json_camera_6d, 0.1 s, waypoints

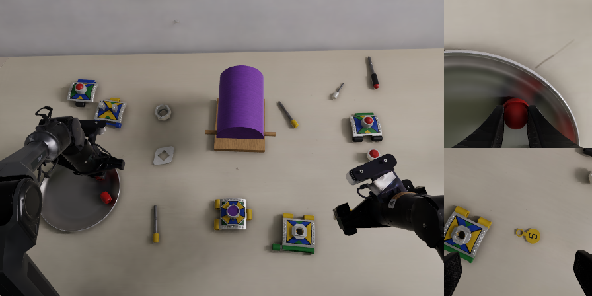R 272 108 714, -11 8 99, 94 -33 13, 99. L -307 61 918, 2 42 91, 100 8 -6, 20. Camera 872, -3 -43 -90
{"right": {"position": [0.272, 0.108, 0.714], "rotation": [-0.336, -0.941, 0.038, 0.936, -0.329, 0.126], "gripper": 0.099}, "left": {"position": [-0.307, 0.061, 0.918], "rotation": [0.094, -0.902, 0.420, 0.995, 0.076, -0.060], "gripper": 0.020}}

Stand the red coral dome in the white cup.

{"right": {"position": [0.272, 0.109, 0.715], "rotation": [-0.333, -0.942, 0.048, 0.937, -0.324, 0.131], "gripper": 0.100}, "left": {"position": [-0.307, 0.058, 0.909], "rotation": [0.100, -0.899, 0.425, 0.995, 0.084, -0.057], "gripper": 0.000}}
